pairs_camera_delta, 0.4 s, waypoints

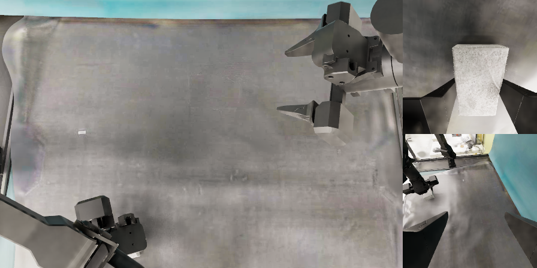R 128 -78 545, -74 4 67, 19 -94 27, 86. L -182 230 749, 0 29 96, 28 92 -28, 53. Camera 803, -3 -30 -95

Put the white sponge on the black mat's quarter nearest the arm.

R: position x=+0 y=+0 z=+0 rotation rx=+0.0 ry=+0.0 rz=+0.0 | L: position x=+0 y=+0 z=-1 rotation rx=-0.4 ry=+0.4 rz=+0.0 grip=+33
